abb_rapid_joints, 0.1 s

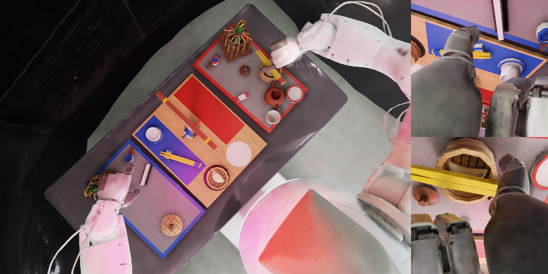R joints 119 -56 -68 70 -115 -34 39, 460 -406 95, 17 -12 -98, -59 -81 0, 92, tips -62 -43 199, -62 -154 199, -25 -78 96, -5 -80 91, 13 -87 81. L joints 126 -45 -69 84 -82 -11 21, 498 285 151, 0 -1 -100, 90 -44 0, 61, tips -54 60 199, -53 132 199, -27 76 99, -5 79 94, 13 84 84. Camera 381 40 1010, 6 -6 -100, -69 -73 0
T_ROB_R: MoveAbsJ [119.3,-55.9,-67.7,70.3,-114.7,-34.1,39.1], vmax, fine, tool0;
T_ROB_R: g_MoveTo 92.3;
T_ROB_R: Set_thumb [-61.7,-42.5,198.5];
T_ROB_R: Set_index [-62.0,-153.9,198.8];
T_ROB_R: Set_middle [-24.8,-77.7,96.4];
T_ROB_R: Set_ring [-4.7,-80.5,90.6];
T_ROB_R: Set_little [13.5,-86.9,81.4];
T_ROB_L: MoveAbsJ [126.0,-45.3,-69.4,83.8,-82.3,-11.0,21.0], vmax, fine, tool0;
T_ROB_L: g_MoveTo 61.3;
T_ROB_L: Set_thumb [-53.8,60.3,198.7];
T_ROB_L: Set_index [-53.3,132.3,199.1];
T_ROB_L: Set_middle [-26.5,76.2,98.8];
T_ROB_L: Set_ring [-5.4,78.6,93.9];
T_ROB_L: Set_little [13.2,84.2,83.6];

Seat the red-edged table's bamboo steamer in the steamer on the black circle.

T_ROB_R: MoveAbsJ [119.4,-54.5,-69.8,70.0,-113.8,-35.5,38.3], vmax, fine, tool0;
T_ROB_R: g_MoveTo 94.6;
T_ROB_R: Set_thumb [-61.6,-42.8,198.6];
T_ROB_R: Set_index [-61.8,-153.5,198.9];
T_ROB_L: MoveAbsJ [126.0,-46.0,-69.0,83.9,-83.4,-10.6,20.5], vmax, fine, tool0;
T_ROB_L: g_MoveTo 63.6;
T_ROB_L: Set_thumb [-53.6,60.6,198.6];
T_ROB_L: Set_index [-53.1,131.9,199.1];
